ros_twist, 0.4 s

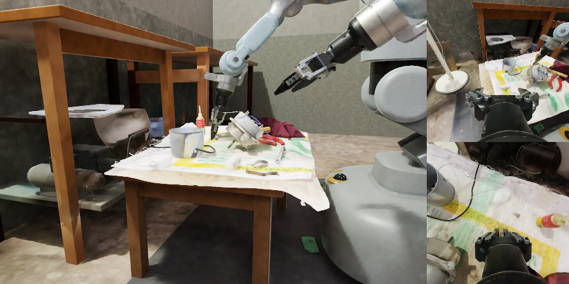R 594 -92 14, 23 13 -96, 50 -87 0, 13. L 291 324 204, 77 -23 -59, -27 -96 3, 104. Camera 237 983 230, 31 -93 -20, -95 -31 -1

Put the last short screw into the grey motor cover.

right_twist: {linear: {x: -0.002, y: 0.001, z: 0.019}, angular: {x: -0.01, y: 0.00, z: 0.00}}
right_gripper: {position: 0.000}
left_twist: {linear: {x: 0.000, y: 0.000, z: 0.000}, angular: {x: 0.00, y: 0.00, z: 0.00}}
left_gripper: {position: 0.104}
